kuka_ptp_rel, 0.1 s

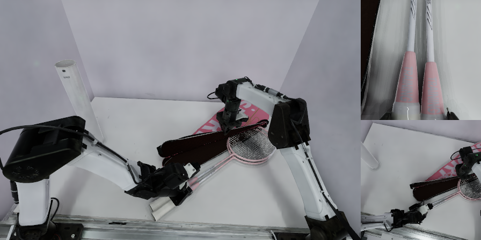R joints 24 145 134 -80 0 88, 441 -196 65, -1 0 -100, 90 44 -1, 2. L joints -73 113 54 8 -15 -16, 179 -17 24, 42 -51 -75, -78 -63 -1, 47. Camera -174 7 670, 75 1 -66, 3 -100 2

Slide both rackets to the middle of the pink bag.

R: GRIP(0.0)
L: PTP_REL {A1 -0.08, A2 0.27, A3 0.36, A4 -0.48, A5 -1.05, A6 -1.22}
L: GRIP(4.3)
